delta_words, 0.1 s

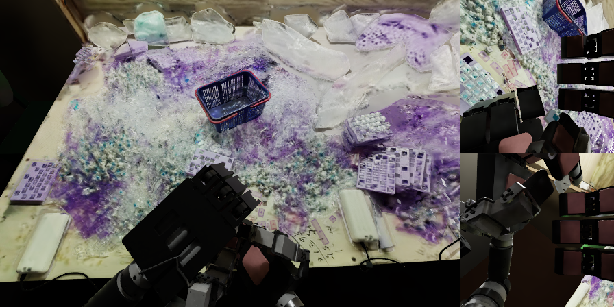R 1 429 81, -13 -43 89, -88 46 10, 20, tips -20 92 161, -34 118 147, -40 130 117, -38 149 91. L 19 406 89, 94 30 -12, -13 0 -99, 32, tips -20 -100 155, -34 -130 148, -40 -149 123, -38 -168 97. Camera 619, 1 85 53, 100 -2 0

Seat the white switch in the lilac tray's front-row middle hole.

R right 0 tipaway 0 close 1t499500500i500500500r500500500 L right 1 down 2 tipaway 0 close 1t500500500i500500500m500500500r500500500
